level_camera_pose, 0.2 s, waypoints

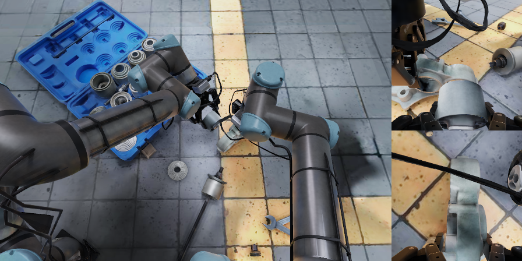R 180 778 341, -1 100 0, -69 -1 73, 57. L 56 755 347, 48 71 -52, -73 0 -68, 64. Camera 849, 0 93 38, 100 0 0
R545695335499600500431499573057 L514689337548571448427500432064

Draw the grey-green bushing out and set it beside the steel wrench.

R545695335499600500431499573017 L514688337548571449427500432023
